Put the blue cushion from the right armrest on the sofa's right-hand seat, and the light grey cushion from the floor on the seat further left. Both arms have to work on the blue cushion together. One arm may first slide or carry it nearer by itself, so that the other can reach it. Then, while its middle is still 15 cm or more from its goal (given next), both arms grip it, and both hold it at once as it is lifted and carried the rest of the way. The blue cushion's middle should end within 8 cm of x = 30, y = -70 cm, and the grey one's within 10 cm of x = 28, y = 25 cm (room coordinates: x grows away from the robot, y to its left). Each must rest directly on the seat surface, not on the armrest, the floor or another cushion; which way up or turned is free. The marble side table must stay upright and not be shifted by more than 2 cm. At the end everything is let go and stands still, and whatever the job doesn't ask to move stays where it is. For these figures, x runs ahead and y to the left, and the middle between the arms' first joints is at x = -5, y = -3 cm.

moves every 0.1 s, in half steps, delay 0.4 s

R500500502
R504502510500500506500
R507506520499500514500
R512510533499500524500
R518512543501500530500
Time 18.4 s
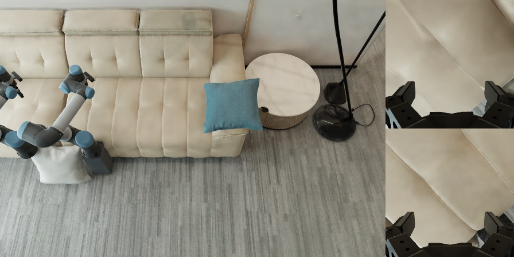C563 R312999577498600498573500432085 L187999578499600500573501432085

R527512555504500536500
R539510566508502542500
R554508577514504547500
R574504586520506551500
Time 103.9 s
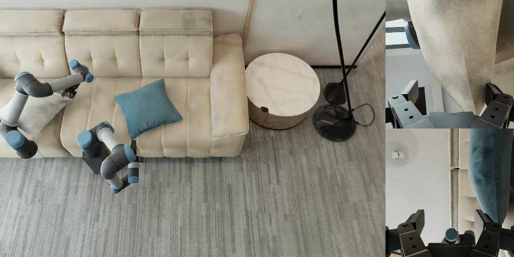C563 R398999499497473596499596527062 L253999592454518413513598513078

L522504503
L522500503
L522496501
L530494503
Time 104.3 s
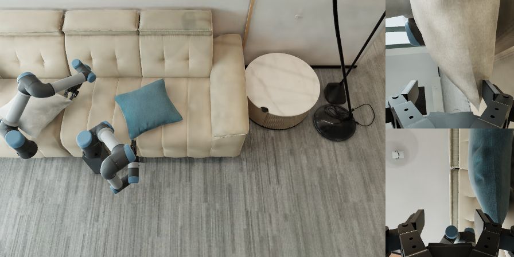C563 R398999499497473596499596527062 L259999593454518413513598513078

L526496503
L524496503
L520498503
L514488501
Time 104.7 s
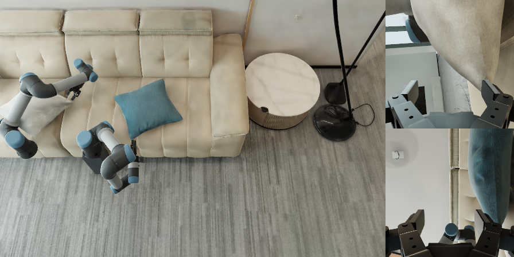C563 R398999499497473596499596527062 L263999593454518413513598513078

L508478500
L502470498
L502466500
L502464498
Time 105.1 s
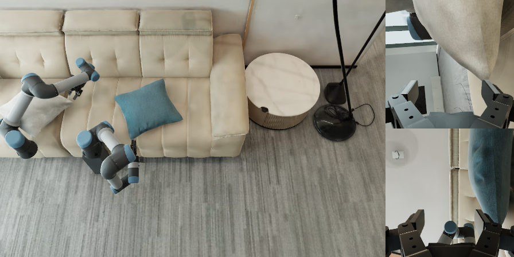C563 R398999499497473596499596527062 L266999594454518413513598513078

L502474500
L502486500
L502496500
L502496500
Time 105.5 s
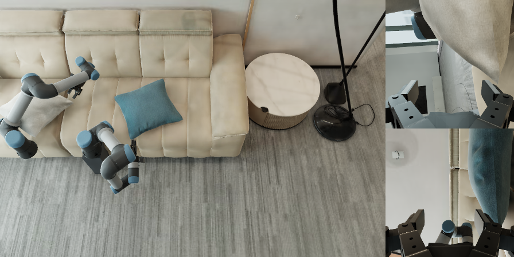C563 R398999499497473596499596527062 L267999594454517413512598513078

hold
hold
hold
hold
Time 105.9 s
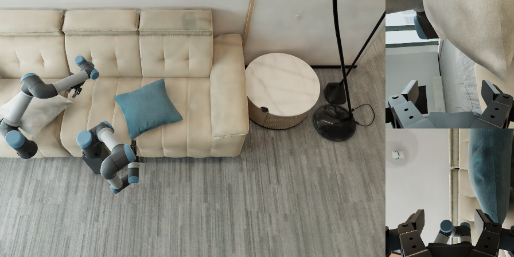C563 R398999499497473596499596527062 L267999594454517413512598513078

hold
hold
hold
hold
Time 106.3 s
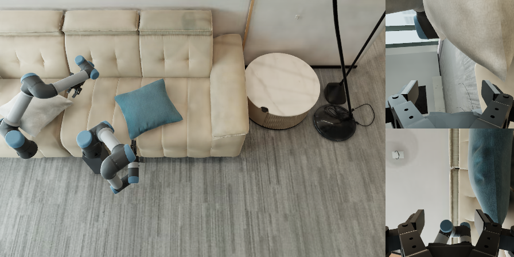C563 R398999499497473596499596527062 L267999594454517413512598513078

hold
hold
hold
hold
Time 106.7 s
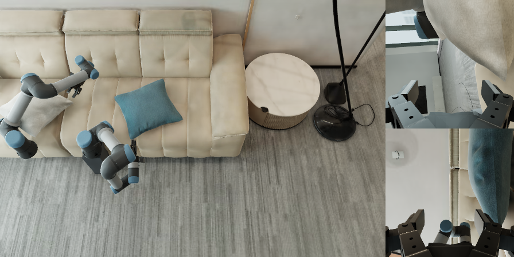C563 R398999499497473596499596527062 L267999594455517413513598513078

hold
hold
hold
hold
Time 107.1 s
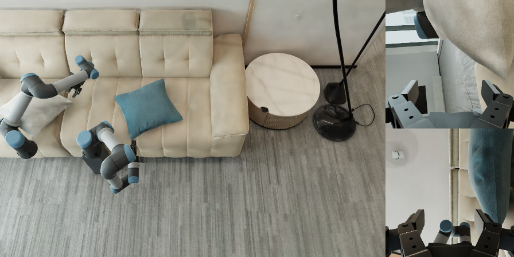C563 R398999499497473596499596527062 L267999594455517413513598513078

done
